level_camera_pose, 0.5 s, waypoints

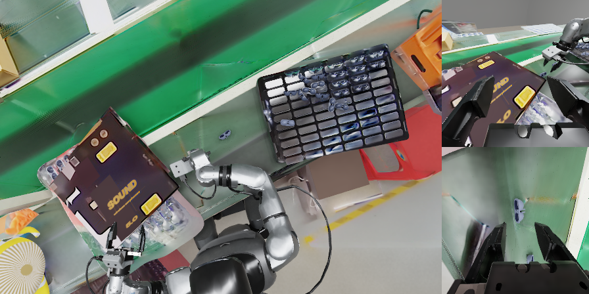R -118 976 -38, -18 98 -2, -41 -5 91, 44. L -307 829 -238, 8 24 97, 100 -4 -7, 80. Camera 1032, -3 100 1, 100 3 0
R470744241482598498459495591044 L423707190508524597600496493080

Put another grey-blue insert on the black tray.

R466745239482598498457494590044
